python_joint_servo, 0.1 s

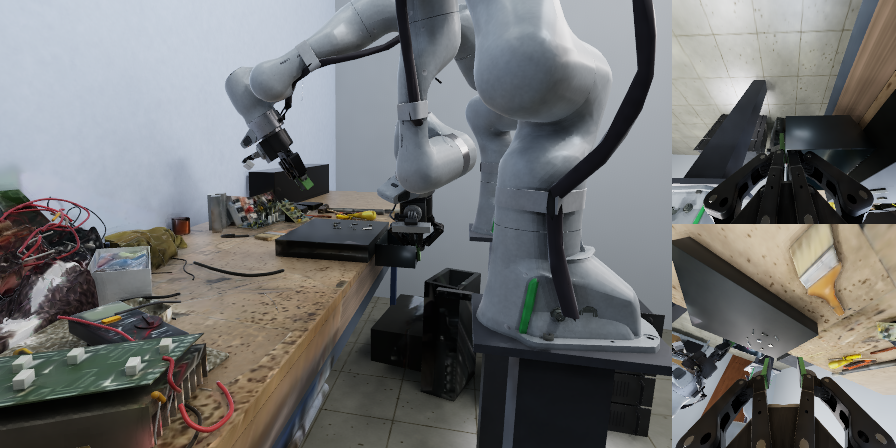R joints 39 38 -28 -89 11 90 -29, 523 -176 150, -49 -19 -85, 58 -80 -15, 44. L joints -28 26 -34 -153 -24 191 -125, 202 -81 -2, -1 -30 -96, 100 3 -2, 3. Camera 98 987 275, 27 -94 -19, -96 -28 0
right.servo_j([0.685, 0.660, -0.485, -1.546, 0.199, 1.571, -0.505])
right.gripper.move(0.044)
left.servo_j([-0.493, 0.459, -0.601, -2.667, -0.422, 3.336, -2.177])
left.gripper.move(0.003)

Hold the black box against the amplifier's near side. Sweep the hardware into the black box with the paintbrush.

right.servo_j([0.716, 0.476, -0.492, -1.861, 0.117, 1.974, -0.752])
left.servo_j([-0.488, 0.461, -0.601, -2.661, -0.420, 3.343, -2.176])
left.gripper.move(0.000)
